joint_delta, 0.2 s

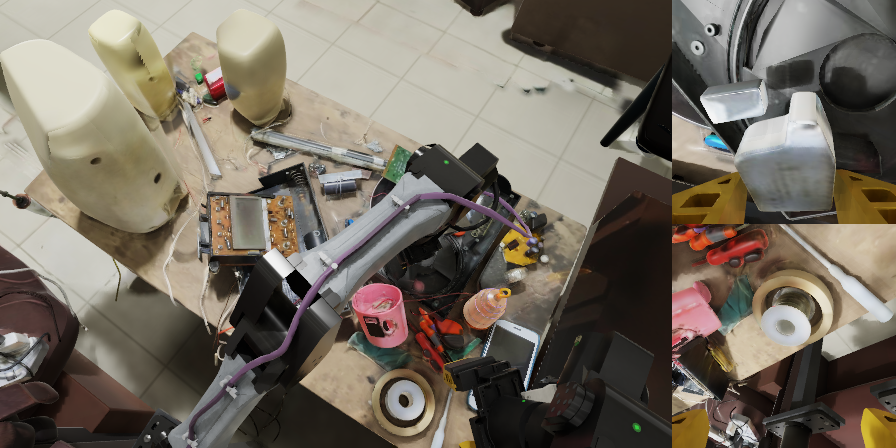R joints -7 85 75 -83 -22 39, 241 -128 168, -1 37 -93, -73 -63 -25, 71. L joints -18 136 127 -81 -12 19, 450 46 86, 7 20 -98, -60 -77 -20, 40. Camera 150 0 757, 37 20 -90, 48 -88 0

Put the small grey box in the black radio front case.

R500500500500500500501 L491508496504509497490
